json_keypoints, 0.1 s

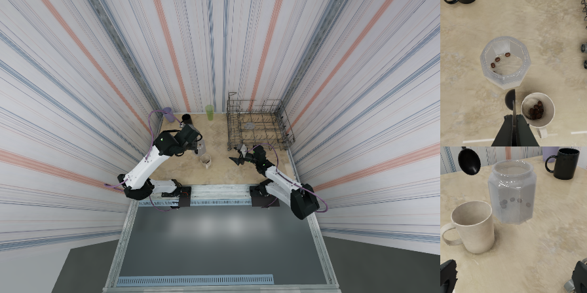R 220 -87 178, 42 86 -28, 90 -44 -1, 80. L 217 163 338, 62 -4 -78, -5 -100 1, 3. Camera -167 -2 954, 49 0 -87, -1 -100 -1
{"right": {"points": [169.4, -190.9, 211.2, 175.3, -65.2, 178.7, 264.9, -109.3, 177.6]}, "left": {"points": [141.8, 168.1, 432.2, 216.0, 152.2, 338.5, 217.1, 174.7, 338.3]}}

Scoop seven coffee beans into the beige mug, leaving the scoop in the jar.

{"right": {"points": [169.5, -190.9, 211.1, 175.0, -65.1, 178.6, 265.1, -109.4, 177.4]}, "left": {"points": [191.5, 188.2, 441.7, 268.7, 165.2, 352.1, 269.1, 185.1, 349.6]}}
